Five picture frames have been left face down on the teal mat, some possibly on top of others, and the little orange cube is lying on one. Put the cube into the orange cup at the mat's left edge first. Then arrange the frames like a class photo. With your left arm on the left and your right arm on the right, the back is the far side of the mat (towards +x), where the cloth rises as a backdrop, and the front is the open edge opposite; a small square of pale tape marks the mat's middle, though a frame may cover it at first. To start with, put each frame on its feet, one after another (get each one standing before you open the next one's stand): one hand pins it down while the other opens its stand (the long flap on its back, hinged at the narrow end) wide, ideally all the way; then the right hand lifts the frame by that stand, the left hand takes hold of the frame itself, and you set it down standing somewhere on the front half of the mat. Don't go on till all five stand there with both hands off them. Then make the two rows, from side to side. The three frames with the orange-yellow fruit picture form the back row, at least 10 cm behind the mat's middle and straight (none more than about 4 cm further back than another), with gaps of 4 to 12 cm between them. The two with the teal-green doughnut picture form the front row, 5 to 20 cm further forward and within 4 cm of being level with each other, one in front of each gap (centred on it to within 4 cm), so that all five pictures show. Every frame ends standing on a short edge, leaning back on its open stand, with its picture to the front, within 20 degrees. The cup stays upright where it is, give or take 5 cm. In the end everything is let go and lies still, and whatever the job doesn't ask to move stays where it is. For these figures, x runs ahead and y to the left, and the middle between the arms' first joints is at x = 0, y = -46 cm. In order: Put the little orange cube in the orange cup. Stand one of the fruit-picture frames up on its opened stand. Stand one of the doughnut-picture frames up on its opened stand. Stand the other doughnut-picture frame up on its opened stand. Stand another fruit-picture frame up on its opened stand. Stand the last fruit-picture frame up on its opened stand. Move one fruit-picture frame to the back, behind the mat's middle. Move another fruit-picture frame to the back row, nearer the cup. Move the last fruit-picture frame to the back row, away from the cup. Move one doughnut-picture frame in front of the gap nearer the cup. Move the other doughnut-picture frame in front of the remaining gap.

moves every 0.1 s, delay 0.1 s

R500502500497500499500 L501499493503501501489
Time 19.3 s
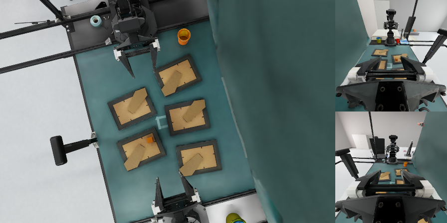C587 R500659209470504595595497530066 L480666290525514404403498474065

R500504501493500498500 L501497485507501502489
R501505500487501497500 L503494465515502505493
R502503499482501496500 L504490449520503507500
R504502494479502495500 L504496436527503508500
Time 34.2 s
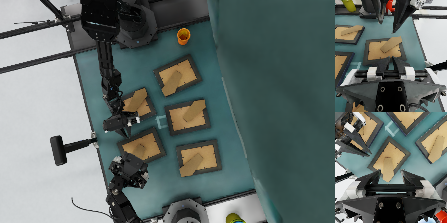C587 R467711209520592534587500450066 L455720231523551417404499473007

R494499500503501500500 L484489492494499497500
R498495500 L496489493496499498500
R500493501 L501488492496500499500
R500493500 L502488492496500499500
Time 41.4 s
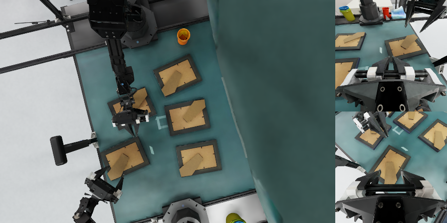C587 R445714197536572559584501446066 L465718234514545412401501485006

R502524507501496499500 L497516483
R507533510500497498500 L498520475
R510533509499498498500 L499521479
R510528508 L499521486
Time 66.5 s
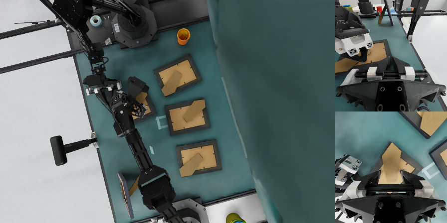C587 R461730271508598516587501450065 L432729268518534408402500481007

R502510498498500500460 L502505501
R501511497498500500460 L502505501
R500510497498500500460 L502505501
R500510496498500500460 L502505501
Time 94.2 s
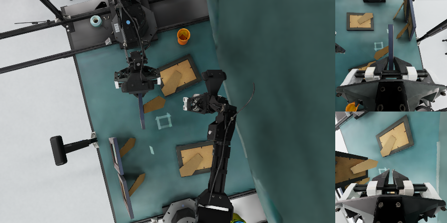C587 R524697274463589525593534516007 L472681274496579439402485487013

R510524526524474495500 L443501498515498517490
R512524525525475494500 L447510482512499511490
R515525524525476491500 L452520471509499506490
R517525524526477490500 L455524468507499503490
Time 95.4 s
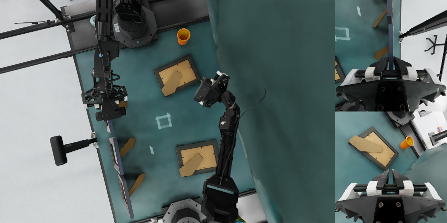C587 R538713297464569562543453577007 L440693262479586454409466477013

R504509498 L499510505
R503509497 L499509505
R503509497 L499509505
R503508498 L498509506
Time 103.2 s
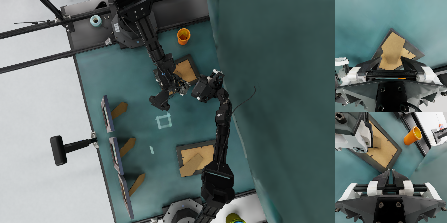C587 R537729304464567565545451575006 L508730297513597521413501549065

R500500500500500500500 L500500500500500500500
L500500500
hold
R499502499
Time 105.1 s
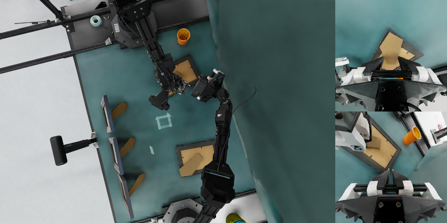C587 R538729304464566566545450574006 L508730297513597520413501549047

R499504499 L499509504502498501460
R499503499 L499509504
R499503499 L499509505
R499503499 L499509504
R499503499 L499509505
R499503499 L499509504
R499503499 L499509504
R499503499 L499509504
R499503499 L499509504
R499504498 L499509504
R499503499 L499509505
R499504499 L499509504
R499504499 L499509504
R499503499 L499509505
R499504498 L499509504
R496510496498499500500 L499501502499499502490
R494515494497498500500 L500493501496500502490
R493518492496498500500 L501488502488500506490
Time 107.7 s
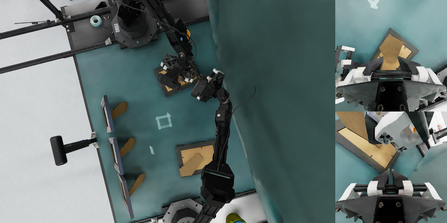C587 R537729304465566566544450574005 L509723301487596474413502549047

R493519492495498500500 L502492503479497512490
R493519492496498500500 L501494503483497510490
R493519492496498500500 L500496501486498509490
R493519492496498500500 L500499500492498506490
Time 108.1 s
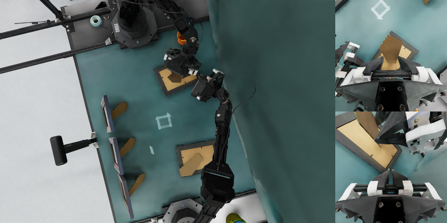C587 R537729304465566566544450574005 L511720302478585453412503548047

R493518492495499501500 L499501500496499505490
R494513489495499501500 L498502499498499503519
R496508486495499501500 L498502499499499503519
R500491479495498500500 L498501500500499503517
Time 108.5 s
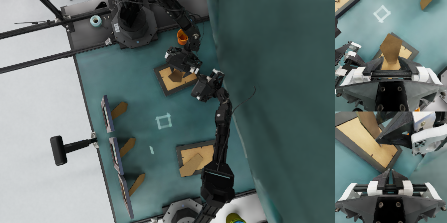C587 R537729304465567566544450574005 L511719302476582448412503547055

R504474474496498500500 L499501501
R502460475496499499536 L502491508
R501445482497501498535 L506481513
R491437489497502496522 L500463509503506494500
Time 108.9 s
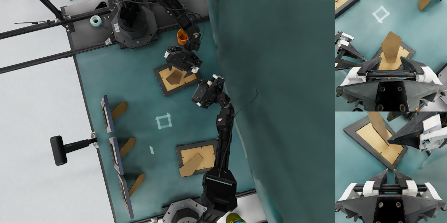C587 R537726295464572559543457579027 L510718304474582449412501547064

R483438491497502493505 L490453501506513488500
R473449491496502490500 L471451484508521479500
R467456490496503488500 L458454472508525473500
R467460490498504487500 L451451467502526469500
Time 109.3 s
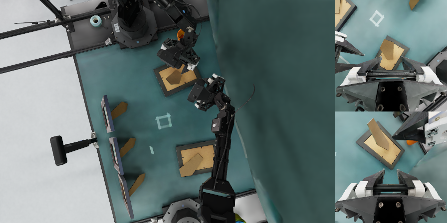C587 R533713291472580554543461581040 L505704304480589459421510560064

R469462490501504486500 L451449468497525469500
R470461491504505485500 L453445473490521471500
R471462492506505485500 L452442475486520473500
R471462493509505486500 L453438481480518477500
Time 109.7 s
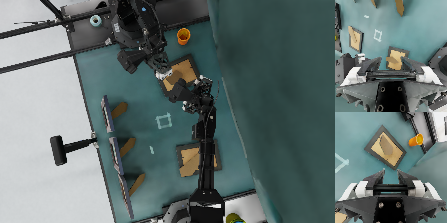C587 R523706287490585552543457579040 L487686295502591459449536578064

R471465494511504487500 L452437485477517480500
R471472496513503489500 L453435492474516485500
R472479497514501491500 L451434497472516488500
R473492497513499494500 L456436503472514493500
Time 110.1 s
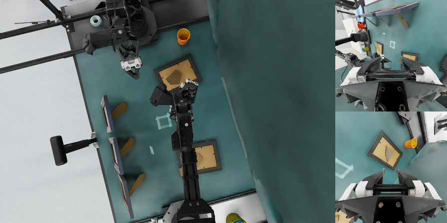C587 R514701284505580559541444572040 L469666292511575435476565572064

R476501497511497496500 L459440507474514497500
R484498498508497498500 L472453506480511499500
R490492499506498500500 L481465504486508500500
R496487500504499500500 L490480499492504500500
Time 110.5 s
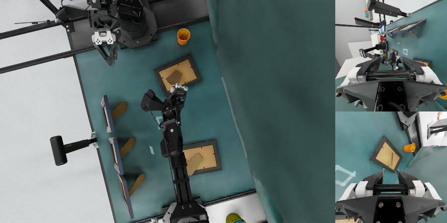C587 R507705283508575566536436568040 L457648296502554416490584554064

R497487501503500501500 L495488496496501501500
R497485501503500501500 L497493494
R497485501503500501500 L497494494
R496487501503500501500 L496494494
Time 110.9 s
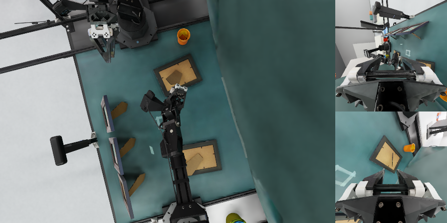C587 R507704283508574566536436567040 L456646297500551414491586550064

R497492501 L497495494
R498495501 L497497495
R500497501 L498499497
L499500498
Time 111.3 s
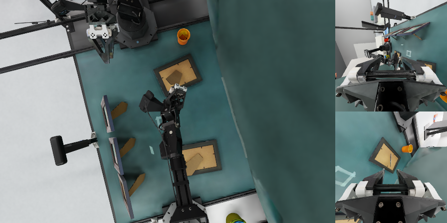C587 R506702283508573568537435566040 L455644296500550413490586549064

hold
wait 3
R498503504
R497506507500502499500
R494516516500503499500
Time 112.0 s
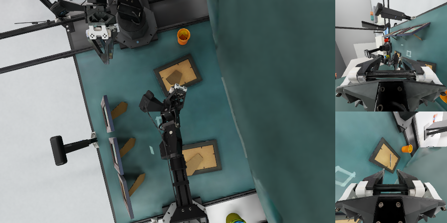C587 R506701284508573568537434566040 L455644295500550413490586549064

R492527523499504498500
R495534525499503498500
R499534525
R502529520
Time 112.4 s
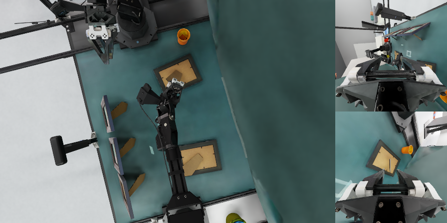C587 R504708291511572568539434564040 L455644295500550413490586549064

R505522516
R504514510
R506509506
R505507503
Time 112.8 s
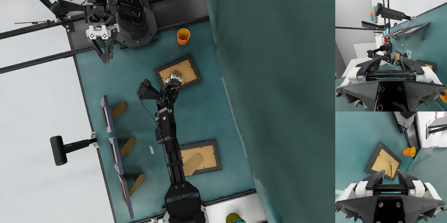C587 R503713295511572568539434564040 L455644295500550413490586549064

R505507502
R504507502
R504507502
R504505502
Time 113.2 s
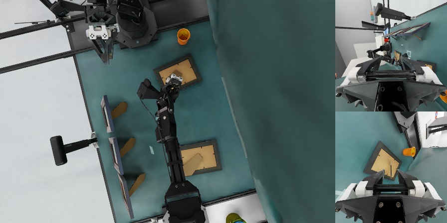C587 R504713295511572568539434564040 L455644295500550413490586549064

R503502501
R502502500
hold
hold
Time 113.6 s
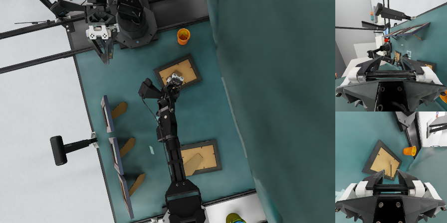C587 R505714296512572568539434564040 L455644295500550413490586549064

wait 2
R500500500500500500461
R500500500500500500461
R500500500500500500474
R500500500500500500494
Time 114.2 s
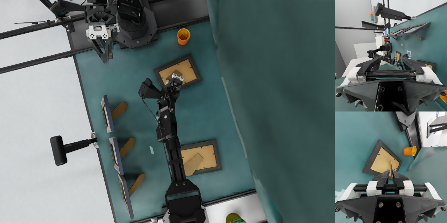C587 R505714296512572568539434564005 L455644295500550413490586549064

hold
hold
hold
R500492500 L502503498499499500488
R500484500 L503505496497497500488
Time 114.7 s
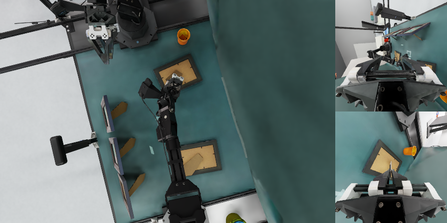C587 R505714296512572568539434564002 L455644295500549413490586549062

R502468493498497499499 L504511494496495500492
R503454486497493499499 L503516493495496499500
R504437473497487500499 L501515494495498499500
R504429463497483501499 L500513495496499499500
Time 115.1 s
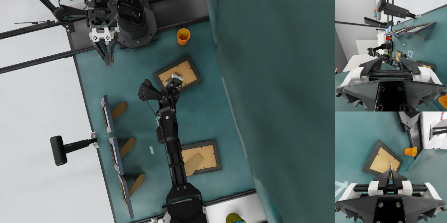C587 R505708292509576564532437571002 L456646293504544410486589543053

R499429454498479502499 L499509498
R493432449500476504499 L499507500
R481437448503472505499 L499505500
R470440448506469506499 L500505500
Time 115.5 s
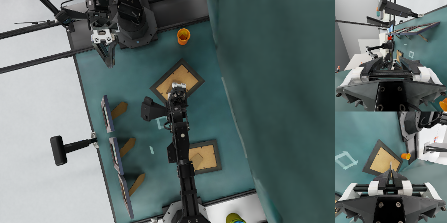C587 R505687278491578562510439579002 L456647292505541409485590540053

R459444450511467506499 L500505500
R452447452514466507499 L500505500
R445453455518467507499 L500504501
R439456457520468507499 L500503501
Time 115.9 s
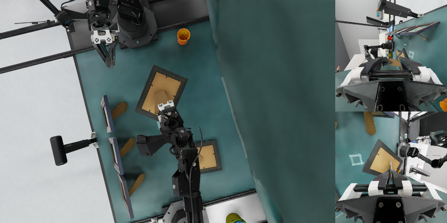C587 R492668262463569562480429567002 L456648292505542409486590541053

R438459460521471507499
R442462461521474507499
R459471470516482507499
R473479478511489506499
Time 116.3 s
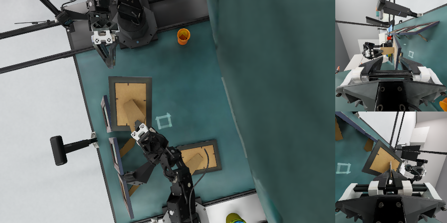C587 R473654249438551560464414535002 L456649292505542409486590541053

R486489488505495504499
R493496494502498503499
R496499496
R497500496
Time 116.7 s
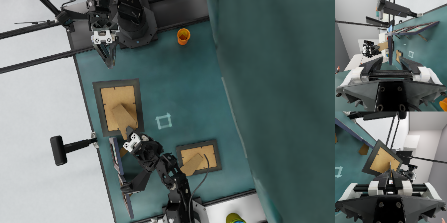C587 R469651245433544559464410526002 L456649292505542409486590541053

R497500496
R497499496
R497500497
R498501498
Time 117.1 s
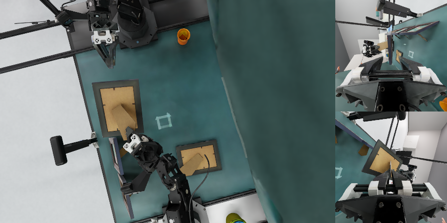C587 R468651245432544559465410526002 L456649292505542409486590541053

R498501499
hold
hold
hold
